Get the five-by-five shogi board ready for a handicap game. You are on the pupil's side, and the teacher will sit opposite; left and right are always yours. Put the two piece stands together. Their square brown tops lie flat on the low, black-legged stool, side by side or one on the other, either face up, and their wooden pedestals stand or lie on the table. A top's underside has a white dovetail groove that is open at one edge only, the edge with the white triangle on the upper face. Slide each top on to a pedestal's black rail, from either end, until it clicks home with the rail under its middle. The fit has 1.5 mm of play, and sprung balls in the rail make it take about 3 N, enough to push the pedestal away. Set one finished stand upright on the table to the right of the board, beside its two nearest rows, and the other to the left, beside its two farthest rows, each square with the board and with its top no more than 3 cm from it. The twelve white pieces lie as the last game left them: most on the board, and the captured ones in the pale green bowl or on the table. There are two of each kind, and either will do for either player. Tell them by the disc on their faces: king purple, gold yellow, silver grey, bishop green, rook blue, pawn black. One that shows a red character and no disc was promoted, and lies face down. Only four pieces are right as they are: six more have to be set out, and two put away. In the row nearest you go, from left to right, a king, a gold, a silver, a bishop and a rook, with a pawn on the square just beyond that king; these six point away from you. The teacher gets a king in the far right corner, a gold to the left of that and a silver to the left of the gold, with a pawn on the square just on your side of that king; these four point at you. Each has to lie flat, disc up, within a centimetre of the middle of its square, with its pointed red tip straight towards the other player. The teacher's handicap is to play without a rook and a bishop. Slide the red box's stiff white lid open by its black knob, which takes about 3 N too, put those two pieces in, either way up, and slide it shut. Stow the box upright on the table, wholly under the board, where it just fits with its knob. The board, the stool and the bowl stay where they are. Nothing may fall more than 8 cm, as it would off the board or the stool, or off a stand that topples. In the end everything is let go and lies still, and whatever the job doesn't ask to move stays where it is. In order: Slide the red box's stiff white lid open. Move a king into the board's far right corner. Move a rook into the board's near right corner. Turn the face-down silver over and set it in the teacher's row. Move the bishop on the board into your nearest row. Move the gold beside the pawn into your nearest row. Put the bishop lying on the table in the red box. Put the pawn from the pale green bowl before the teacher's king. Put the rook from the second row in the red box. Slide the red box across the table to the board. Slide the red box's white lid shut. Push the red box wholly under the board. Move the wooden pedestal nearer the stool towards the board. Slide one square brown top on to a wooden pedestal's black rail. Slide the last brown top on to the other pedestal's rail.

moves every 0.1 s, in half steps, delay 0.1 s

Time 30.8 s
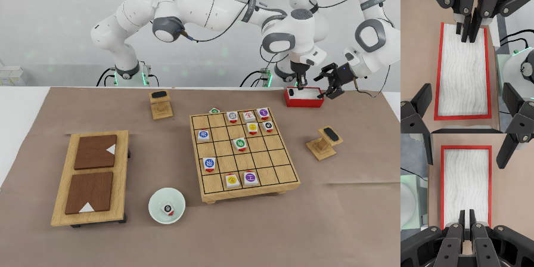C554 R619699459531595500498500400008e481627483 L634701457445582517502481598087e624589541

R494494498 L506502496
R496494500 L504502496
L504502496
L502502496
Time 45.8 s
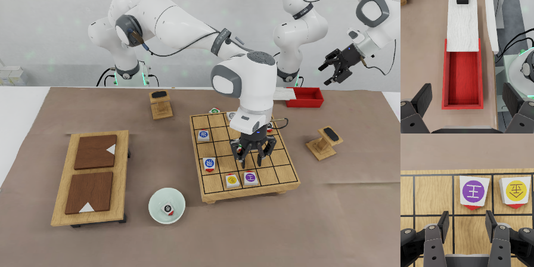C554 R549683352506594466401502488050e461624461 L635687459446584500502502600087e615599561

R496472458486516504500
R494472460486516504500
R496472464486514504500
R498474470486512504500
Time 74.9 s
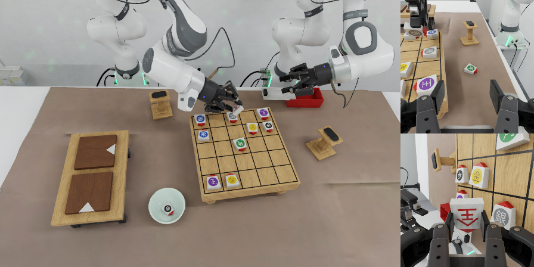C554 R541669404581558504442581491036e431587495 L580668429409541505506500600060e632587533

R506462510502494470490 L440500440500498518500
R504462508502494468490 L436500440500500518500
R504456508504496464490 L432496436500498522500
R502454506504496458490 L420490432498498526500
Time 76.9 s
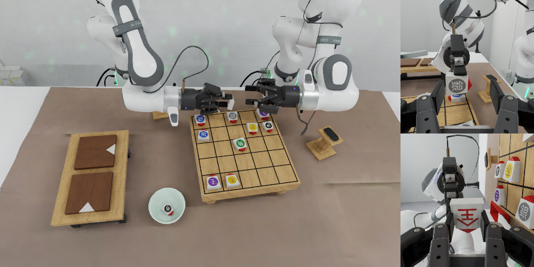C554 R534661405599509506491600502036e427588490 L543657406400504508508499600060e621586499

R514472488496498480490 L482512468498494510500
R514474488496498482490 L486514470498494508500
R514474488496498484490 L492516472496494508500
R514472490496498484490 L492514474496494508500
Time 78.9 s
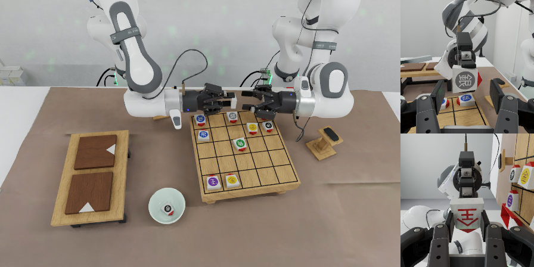C554 R536658403600500507500600500036e427589486 L540658402400500506506501600060e619587494

L502502504
L502504504
L502504504
L490504504
L480502504
L474500504498498500500
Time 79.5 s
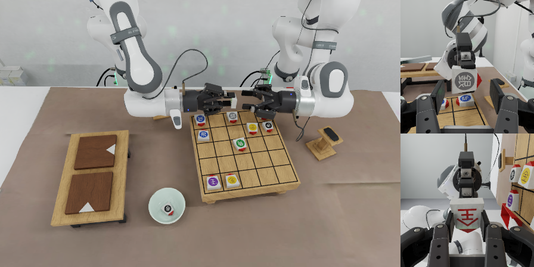C554 R536658403600500507500600500036e427589486 L540658402400500506506501600060e619587494

L474500500
L474502498
L476502498
L474504496
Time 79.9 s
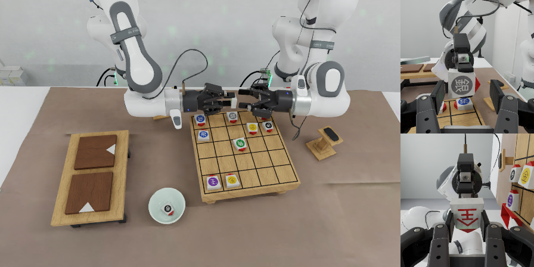C554 R536658403600500507500600500036e427589486 L537658403400500507507501600060e618587494

L474502496
R498502502 L476502496496496498500
R498504502 L482504496
R498504502 L488502494
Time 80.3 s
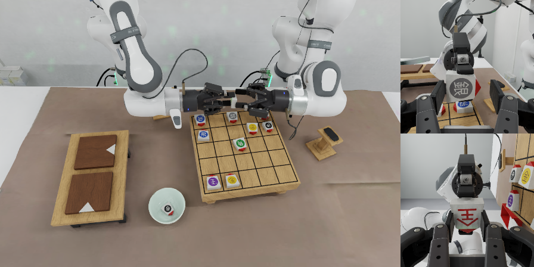C554 R536657403600500507500600500036e427589487 L534658403400500507507501600060e618587494

L492502494
L492502494
L492504494
L492502496
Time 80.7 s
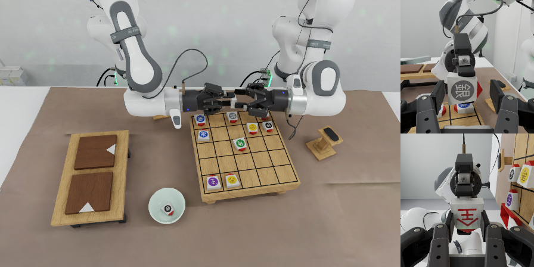C554 R536658403600500507500600500036e427589487 L534658403400500506506502600060e618587495

L496502498498498500460
L498502500498500500460
L502500500500500500460
L502500500500500500460
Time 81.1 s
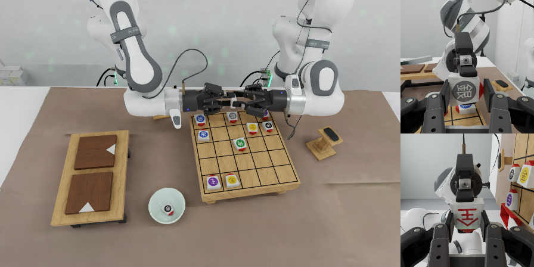C554 R536658403600500507500600500036e427589487 L533658403400501505505503600044e618587495

L502500500500500500460
L502500500500500500460
hold
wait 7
R500498500500500500517
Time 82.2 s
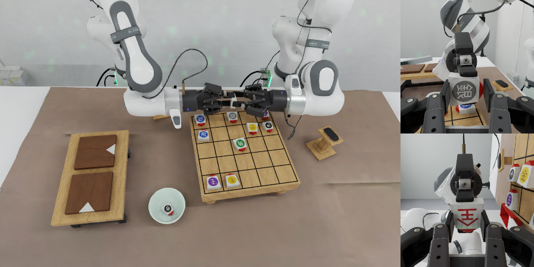C554 R536658403600500507500600500036e427589487 L533658403400501505505503600043e618587495

R500498500500500500517
R500500500500500500517
R500500500500500500512
hold
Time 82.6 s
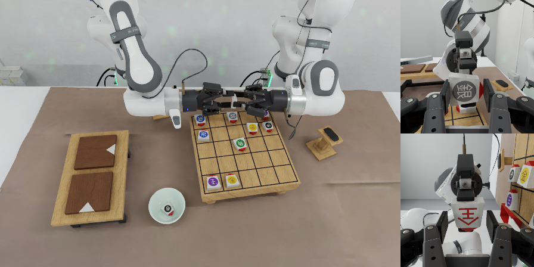C554 R536658403600500507500600500052e427589487 L533658403400501505505503600043e618587495

L496498502
L496498502
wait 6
R480500498
R460500496
R446500496 L524502494500500498490
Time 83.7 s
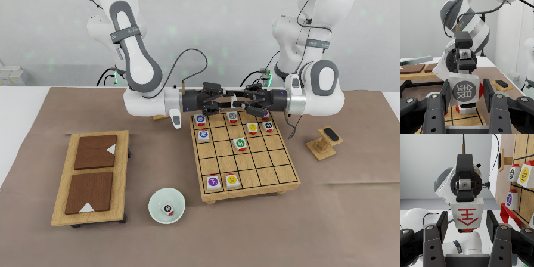C554 R535658403600500507500600500053e427589487 L533658403400500505505503600043e618587495

R438496498 L550502488500500494490
R452494502 L550510468502500478490
R470492504 L542516454504500462490
R486492506 L526518438506500450490
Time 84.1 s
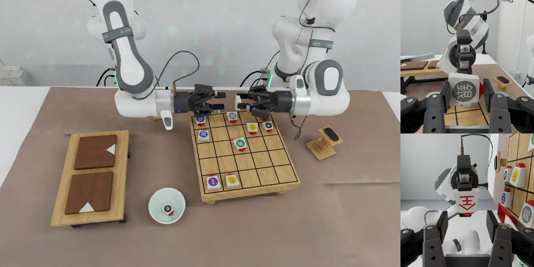C554 R529659402600501506499600500053e425588488 L537660400400505504504503600043e618587495

R492492508 L512518430506500444490
R494494506 L506520426506500442490
R494494506 L500524424506500442490
R494496504 L500530422506500442490
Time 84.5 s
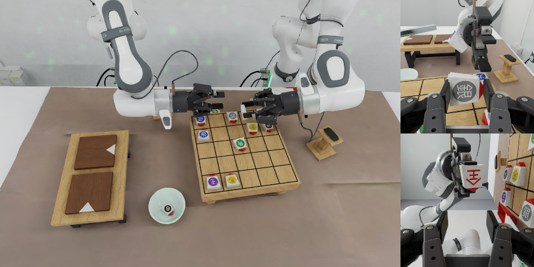C554 R528658402600501506499600500053e425588488 L541661391405531503503500600043e618587496

R494496502 L500536418506500442490
L502542414506498440490
L502546410506498440490
L500546406506496440490
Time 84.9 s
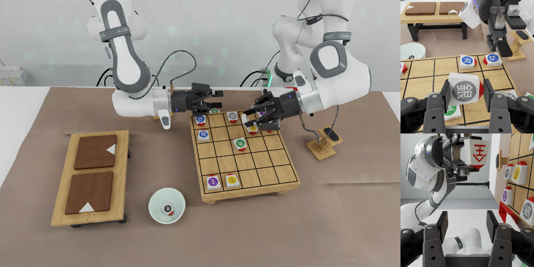C554 R527658403600500507500600500053e425588489 L542663383417556502501498600043e616587493

L502544406506496440490
L502544404504494440490
L504544402504494440490
L504544402502492442490
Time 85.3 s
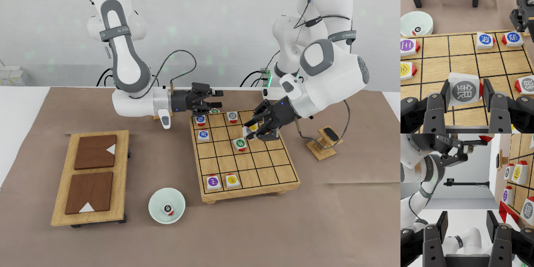C554 R527657403600500507500600500053e425588489 L543667372437578502498496600043e611590486

L506544402502492442490
L508546404504492440490
L512544408506492440490
L514544406506490438490
